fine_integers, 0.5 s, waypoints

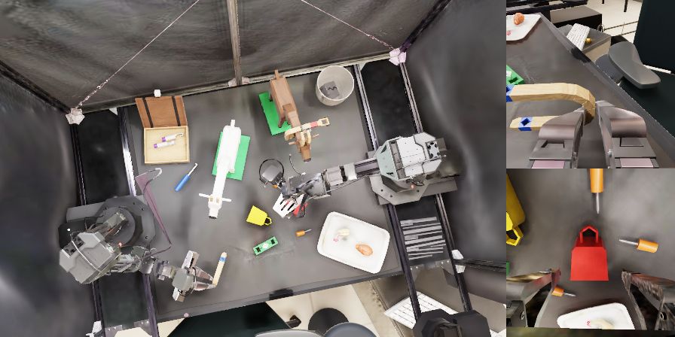R -31 -103 67, -13 -10 -99, 62 -79 0, 71. L -229 210 63, -45 -78 -43, -86 51 -1, 9. Camera -89 61 1346, 15 -4 -99, -19 -98 1
-3082,-10320,6670,29113,10039,-2467,7065,-22936,20977,6344,10259,-18121,6599,896

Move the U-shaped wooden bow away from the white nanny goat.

-3041,-10256,6625,29114,10059,-2468,7180,-22855,20967,5279,10113,-18247,6618,0
